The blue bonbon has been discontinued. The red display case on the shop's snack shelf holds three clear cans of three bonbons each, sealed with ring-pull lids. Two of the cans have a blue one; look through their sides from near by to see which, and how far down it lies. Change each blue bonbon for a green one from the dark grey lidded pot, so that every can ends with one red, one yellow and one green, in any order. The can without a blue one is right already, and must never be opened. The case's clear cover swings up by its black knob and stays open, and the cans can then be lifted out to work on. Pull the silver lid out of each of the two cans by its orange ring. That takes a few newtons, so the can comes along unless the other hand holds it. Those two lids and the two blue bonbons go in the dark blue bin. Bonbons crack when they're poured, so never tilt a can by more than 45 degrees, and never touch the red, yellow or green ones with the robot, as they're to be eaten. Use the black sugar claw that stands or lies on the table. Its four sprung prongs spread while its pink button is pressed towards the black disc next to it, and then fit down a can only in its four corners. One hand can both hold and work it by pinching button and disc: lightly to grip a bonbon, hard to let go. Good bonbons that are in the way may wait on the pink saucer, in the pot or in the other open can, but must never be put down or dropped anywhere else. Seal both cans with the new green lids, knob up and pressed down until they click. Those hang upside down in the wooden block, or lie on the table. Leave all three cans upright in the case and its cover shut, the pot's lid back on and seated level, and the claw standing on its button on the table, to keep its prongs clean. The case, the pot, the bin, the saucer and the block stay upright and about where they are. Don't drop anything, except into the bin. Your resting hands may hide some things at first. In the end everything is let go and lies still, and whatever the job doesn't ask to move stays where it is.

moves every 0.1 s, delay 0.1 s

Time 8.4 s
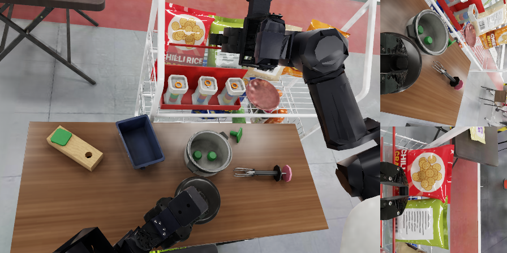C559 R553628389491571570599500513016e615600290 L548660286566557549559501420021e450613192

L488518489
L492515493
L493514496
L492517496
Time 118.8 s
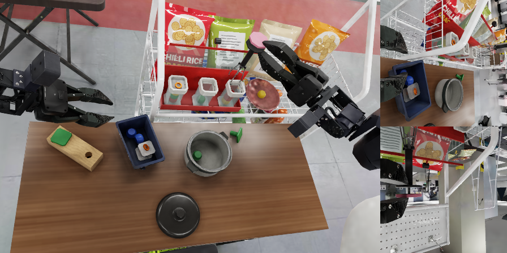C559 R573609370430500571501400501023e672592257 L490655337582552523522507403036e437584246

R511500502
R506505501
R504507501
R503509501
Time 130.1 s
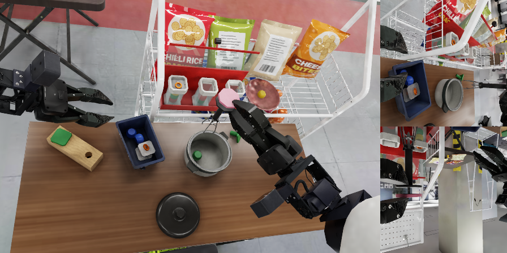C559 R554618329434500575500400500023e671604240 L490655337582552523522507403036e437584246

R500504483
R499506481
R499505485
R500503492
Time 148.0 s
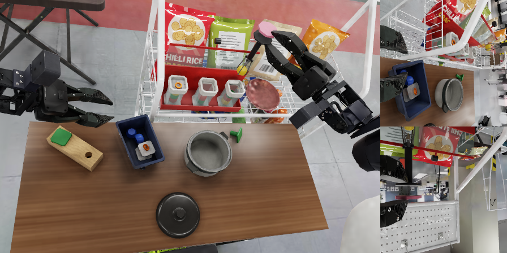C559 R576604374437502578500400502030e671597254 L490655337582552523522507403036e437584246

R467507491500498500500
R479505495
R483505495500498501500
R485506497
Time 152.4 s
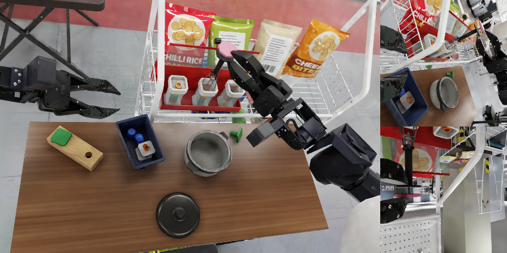C559 R557617368435501576501400501023e659610255 L494647340588542523508534406036e443589251

R494484493486500501490 L510486496516509498500
R491495489483500501490 L511486491517509498500
R491499489483500501490 L512485489517509498500
R490504489482500501490 L512486484517509498500
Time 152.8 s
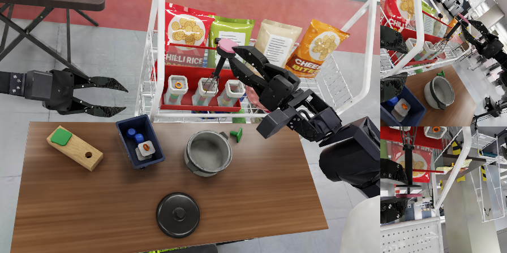C559 R555613365435514575501402519023e660609256 L498641338591535521499553415036e447592253

R490504489482500501490 L513485481517509498500
R490503489482500501490 L513486476517509498500
R490503490483500501490e486507508 L512485474517509498500
R490503490483500501490e484507509 L512485471516509498500
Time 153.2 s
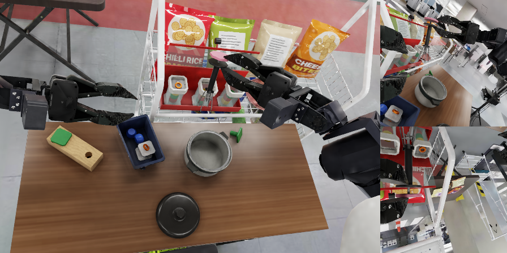C559 R551618360435536567501412548023e656610260 L504634329595527516490575434036e448594253

R490504489482500502490 L512485470515509498500e492506483
R491503490482500502490 L517488473513508499500e493510480
R491504490482500501490 L522490478512505498500
R491504490482500501490 L524497489507503498500
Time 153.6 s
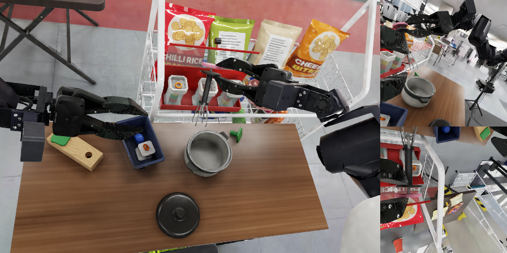C559 R547621355434551555503428570023e650612264 L510629317597523509484587453036e445596248

R490506490482499501490 L524503497
R490507490482499501490 L516503500
R491507490481500500490 L506500499
R490507489481500500490
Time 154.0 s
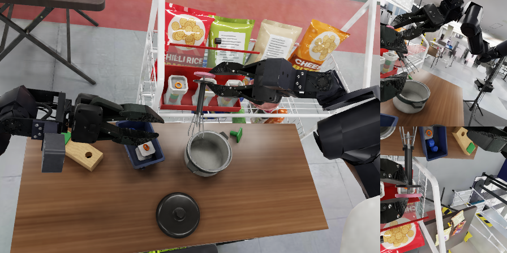C559 R543625350433563539503450586023e643611271 L518629315597521508484589456036e445599245

R490506490482500501490
R490507490481500501490
R491508490481500500490
R491507490481500500490
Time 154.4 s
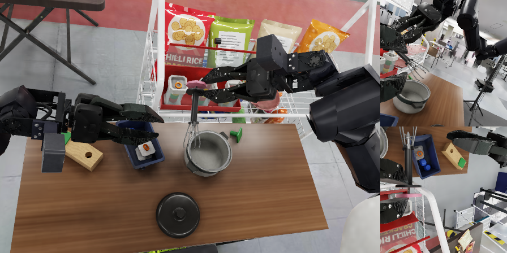C559 R539628345432571520503475597023e636609277 L518629315597521508484589456036e445599245

R491507489481500500490
R491507489481500500490
R491508489481500501490
R491508489481500501490
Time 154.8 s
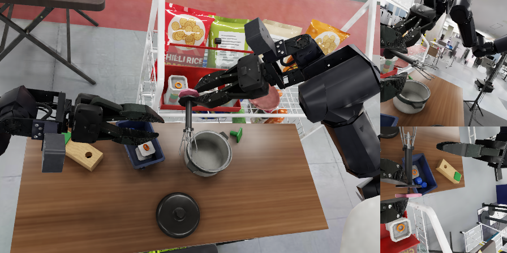C559 R535631340432573500502503600023e630606283 L518629315597521508485589456036e445599245

R491508489482500500490 Le502505497
R494504494489500500490 Le502505497
R496503495490500500490
R496504493489500500490
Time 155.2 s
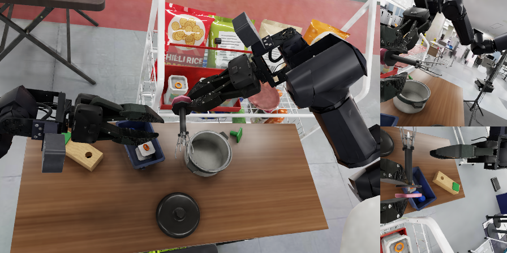C559 R532634337432572486502521598023e624605286 L518630315597521508484589456036e446600245

R495504494490500500490
R496503495492500500490
R496503495492500500490
R496503494491500500490
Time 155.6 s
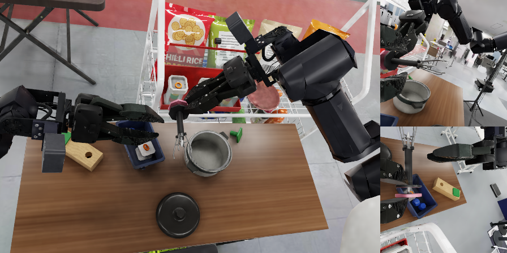C559 R531636335431569477502534594023e621603288 L518629315597521508485589456036e446600245

R496503494491500500490e498490507
R497501496493500501490e501490506
hold
hold
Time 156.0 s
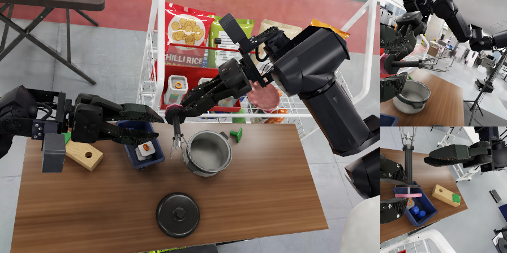C559 R529637332431565469502545589023e620600290 L518629315597521508485589456036e446600245

hold
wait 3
L506502501500500501500
L512505502499499502500
L516506502
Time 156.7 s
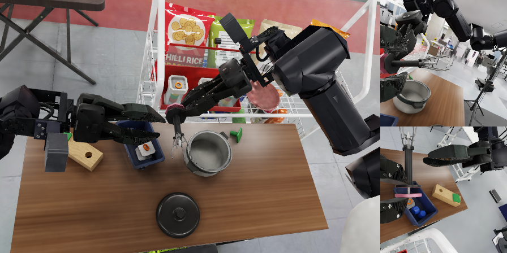C559 R529637332431565469502545589023e620600290 L519630316597522508484588456036e446600245

L515506501500500502500
L514505502
L511502502
L509503501
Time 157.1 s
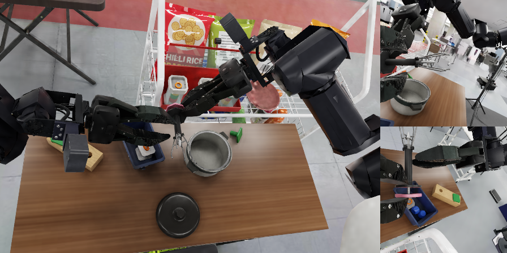C559 R529637332431565469502545589023e620600290 L525632317597524509482588455036e447602244

L508502501
L508502500
L507502501
L507502501
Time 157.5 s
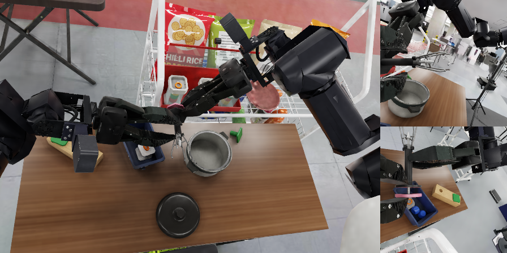C559 R529637332431565469502545589023e620600290 L528633317597524509482588456036e448603244

L506501501
L503500500
hold
hold
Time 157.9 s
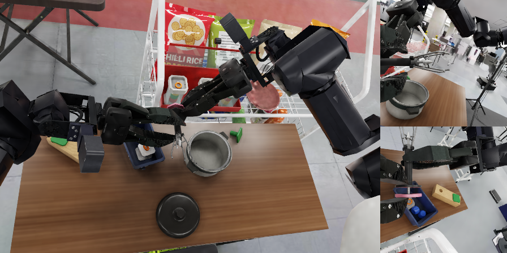C559 R529637332431565469502545589023e620600290 L530633317597524508482588455036e448604244

hold
L500501500500499500464
L500501500500499500464
L499501499500500500473
L499501499500500501488
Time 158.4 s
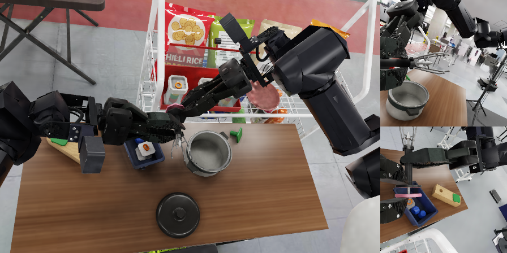C559 R529637332431565468502545589023e620600290 L531633317597524509483588456013e448604244

L499501500500500501488
L499501500500500501488
hold
hold
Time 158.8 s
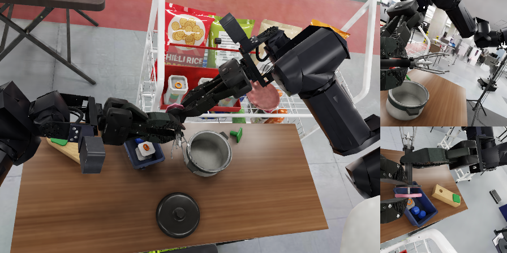C559 R529637332431565468502545589023e620600290 L531633317597524509483588456013e448604243

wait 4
R500500500500500500534
R500500500500500500534
R500500499500500500528
R500500499500500500512
